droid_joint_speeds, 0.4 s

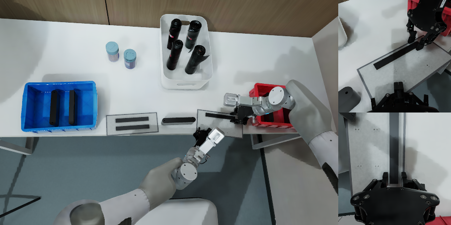R joints 77 19 -117 -29 42 6 59, 554 -202 16, 3 25 -97, 99 -10 0, 25. L joints -46 15 92 -70 -62 -3 24, 493 -87 13, 71 -53 -46, -60 -80 0, 0. Camera 298 210 875, 29 -15 -94, -2 -99 15

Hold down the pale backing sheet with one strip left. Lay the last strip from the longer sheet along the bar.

[0.01, 0.02, 0.00, -0.05, 0.00, 0.02, -0.02, 0.85, 0.00, -0.01, 0.00, 0.01, 0.00, 0.00, 0.00, 1.00]
